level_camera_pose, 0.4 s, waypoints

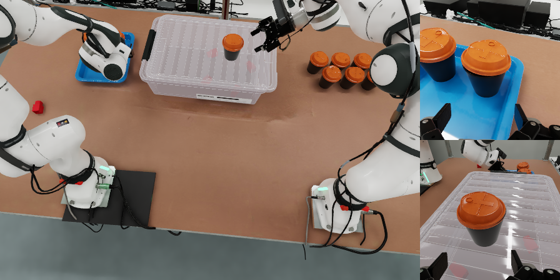R 194 790 768, -81 58 -9, -11 0 99, 89. L -458 963 860, -24 57 78, 96 0 29, 89. Camera 1038, 1 93 37, 100 -1 0
R549697442419558491489500599089 L385741465476557578596500529089

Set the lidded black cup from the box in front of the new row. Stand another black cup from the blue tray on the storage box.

R538700441419558492490500600089 L382744475476557578596500529089
